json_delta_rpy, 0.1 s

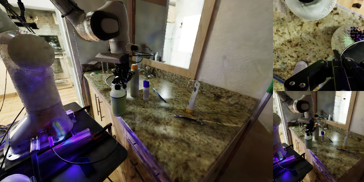R 324 -103 98, 6 -2 -100, -17 98 -3, 5. Camera -18 -507 327, 66 61 -44, 68 -73 2

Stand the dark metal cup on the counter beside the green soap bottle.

{"arm": {"grip": 0.00}}
